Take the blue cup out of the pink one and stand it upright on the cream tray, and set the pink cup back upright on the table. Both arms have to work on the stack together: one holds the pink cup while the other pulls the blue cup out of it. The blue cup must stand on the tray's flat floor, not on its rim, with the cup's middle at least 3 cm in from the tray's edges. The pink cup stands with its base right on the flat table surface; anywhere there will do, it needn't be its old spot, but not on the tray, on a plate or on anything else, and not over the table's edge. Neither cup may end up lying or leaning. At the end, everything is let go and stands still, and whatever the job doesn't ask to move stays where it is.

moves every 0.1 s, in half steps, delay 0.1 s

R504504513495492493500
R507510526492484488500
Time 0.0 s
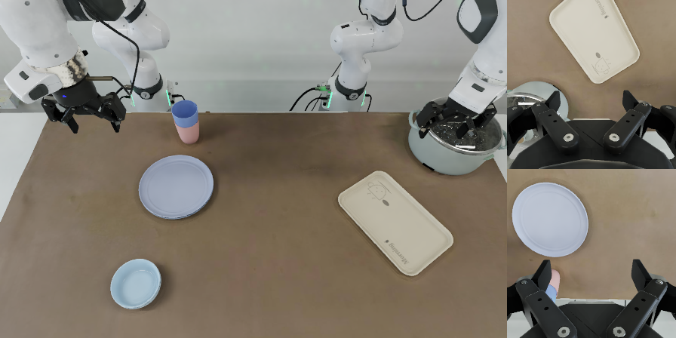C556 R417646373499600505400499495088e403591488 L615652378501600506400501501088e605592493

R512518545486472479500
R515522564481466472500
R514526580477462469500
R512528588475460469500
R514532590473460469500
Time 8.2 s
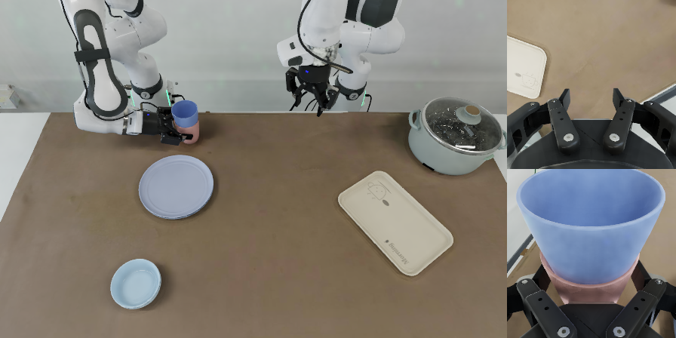C556 R455712438589539524526500404081e393590494 L540660408506600501420504560064e596590512

R500498502502500500460e487502504 L435506535495518503500
R500498502502500500460 L430508536497518504491
R498498502502500500460 L425508533497520504491
R496498501 L414512535497522504492
R496498499 L428510527497518504500
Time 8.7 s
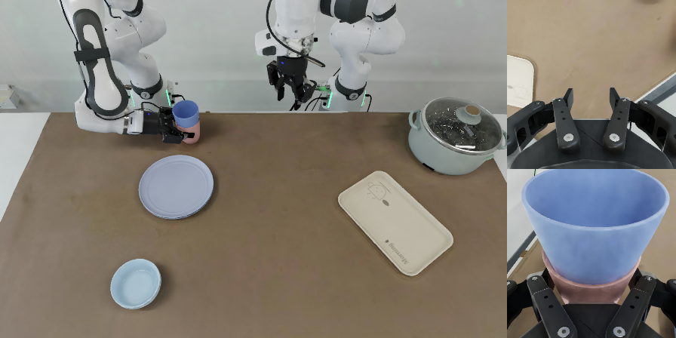C556 R456712438589539524526499404075e391590494 L527661415506600498427505568055e595590513

R496498499 L422512526499518504496
L418510524499518504495
L408510526500522502500
L421506518500518502500
L419506518498518502495
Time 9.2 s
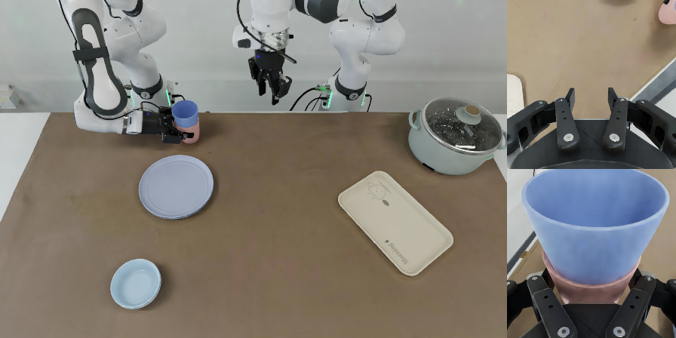C556 R455712438589539524526500403075e391590494 L514663422504600497436505577050e593590512

L418506515496518501495
L409508520496520499500
L424506514496516499500
L418506515496516499500
L414508515496516499500
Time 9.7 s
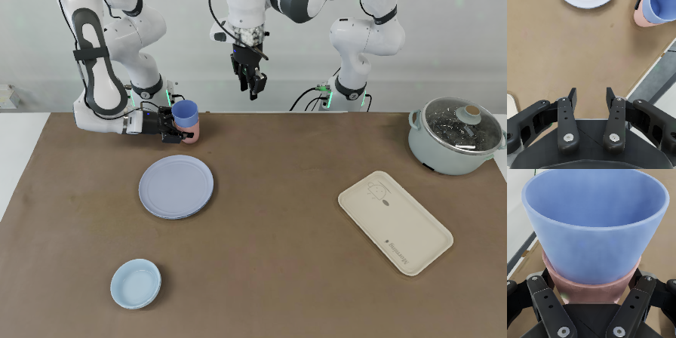C556 R455712438589539524526500403075e391590494 L500665428504600496446505584045e590591507

L405508519496518501500
L420508516498514502500
L416510517498516502500
L414510517496516499500
L403512521496518501500
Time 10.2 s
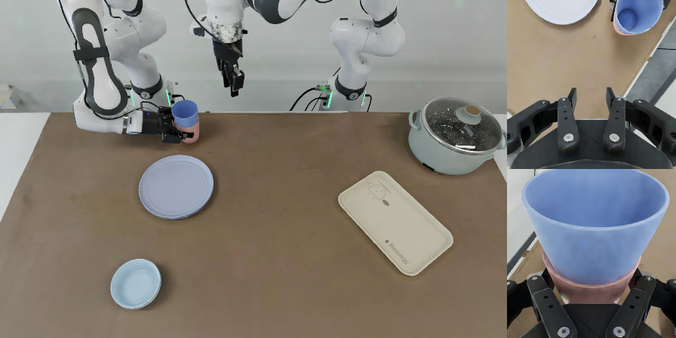C556 R455712438589539524526500403075e391590494 L487667433504600495456506590045e587592500

L416510517498514502500
L413512518498516502500
L411514518498516502500
L402516523498518502500
L417512519498514500500
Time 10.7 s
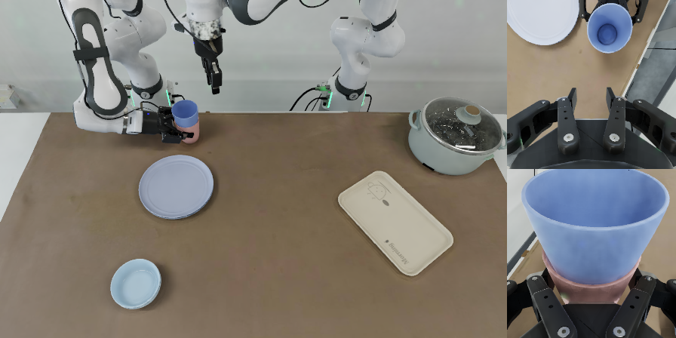C556 R455712438589539524526500403075e391590494 L474669438503600493467508594045e581595492

L415518521498510500500
L415520519498506500500
L417522521500504500500
Re490502498 L429518519
Re490502498 L438520515
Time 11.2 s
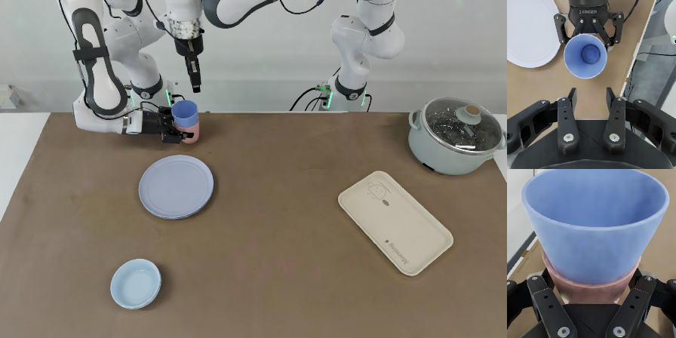C556 R455712438589539524526500403075e391590494 L460673443501600492475508596045e574600485

L450518509
L456516506
L462514505
L469510502
L476510500
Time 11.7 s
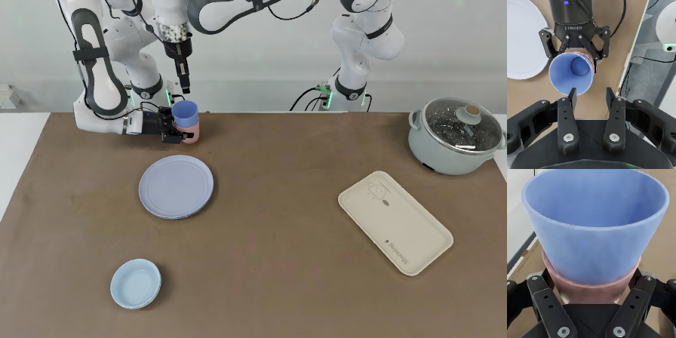C556 R455712438589539524526500404075e390590494 L452677446501600494475506597045e568605481

L482510497
L485512495494498497500
L487514494494498497500
L487512495494498497500
L487508494
